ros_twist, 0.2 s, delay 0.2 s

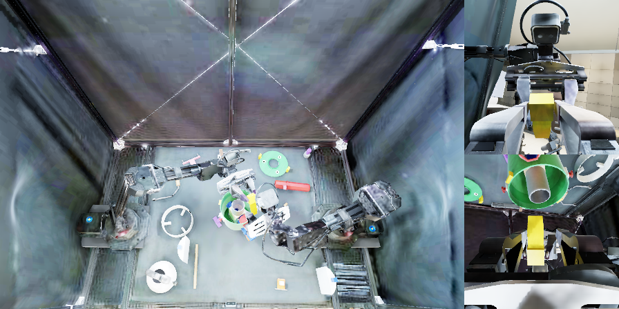R -11 -70 350, 59 44 -68, -45 88 17, 41. L 26 -64 367, -74 -47 47, -45 88 17, 25. Camera -248 10 1228, 45 -1 -89, 0 -100 1

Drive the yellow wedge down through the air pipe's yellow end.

right_twist: {linear: {x: 0.058, y: -0.107, z: 0.101}, angular: {x: -0.24, y: 0.19, z: -0.02}}
right_gripper: {position: 0.040}
left_twist: {linear: {x: 0.000, y: 0.000, z: 0.000}, angular: {x: 0.00, y: 0.00, z: 0.00}}
left_gripper: {position: 0.000}
